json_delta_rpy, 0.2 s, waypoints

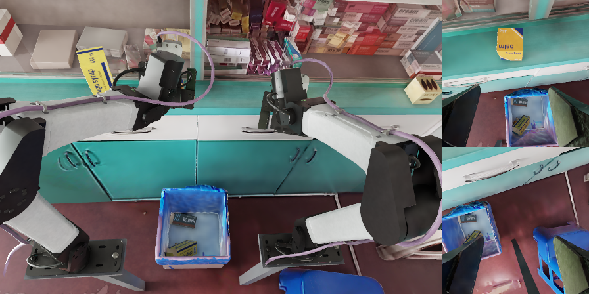R 327 -259 991, 61 -29 -74, -29 -95 13, 87. L 399 63 1044, 86 -10 -49, -13 -99 -1, 86. Camera -119 6 1611, 51 -11 -85, -5 -99 9

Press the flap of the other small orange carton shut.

{"right": {"position": {"x": -0.4, "y": -0.3, "z": -0.4}, "rotation": {"roll": -0.1, "pitch": -0.2, "yaw": -0.5}, "grip": 1.00}, "left": {"position": {"x": 1.7, "y": -1.2, "z": 3.9}, "rotation": {"roll": -0.5, "pitch": -0.6, "yaw": 0.3}, "grip": 1.00}}
